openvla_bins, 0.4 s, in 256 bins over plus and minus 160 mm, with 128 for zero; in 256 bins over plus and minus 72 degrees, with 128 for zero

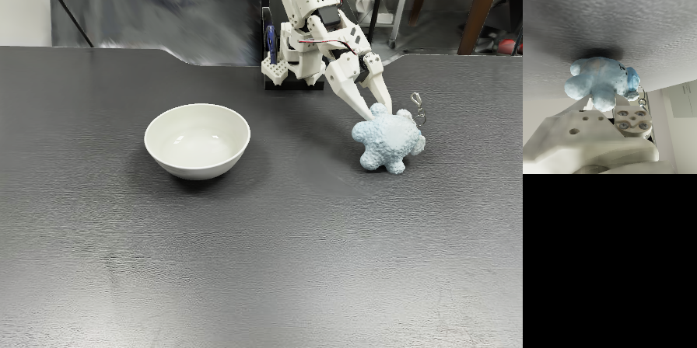R 165 -85 612, 42 89 -19, 90 -38 23, 17. Camera 416, 2 -73 -68

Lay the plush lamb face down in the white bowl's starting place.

128 128 128 130 127 129 68
